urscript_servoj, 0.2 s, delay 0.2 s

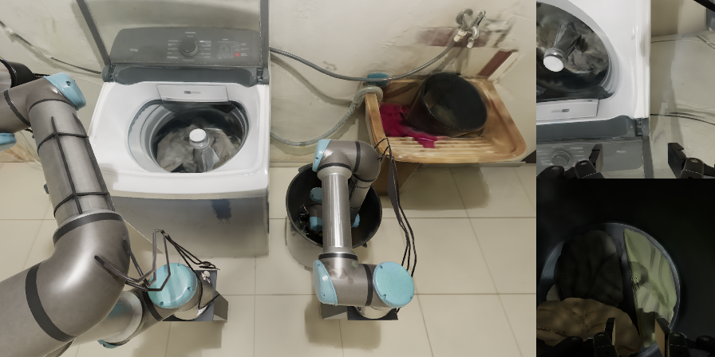R joints 86 -3 105 -186 -91 7, 425 -202 202, -10 -1 -100, 19 98 -3, 44. L joints 121 -97 95 -126 -115 28, 480 610 1142, 70 -7 -71, 11 99 0, 69. Camera -125 49 1681, 49 -1 -87, 0 -100 1
servoj([1.4971, -0.0583, 1.8391, -3.2544, -1.5925, 0.1268]) # right
rq_move(127) # right
servoj([2.1082, -1.6895, 1.6519, -2.2039, -2.0059, 0.4937]) # left
rq_move(54) # left

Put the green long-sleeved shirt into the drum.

servoj([1.5045, 0.2242, 1.5613, -3.2751, -1.4729, 0.4742]) # right
rq_move(52) # left
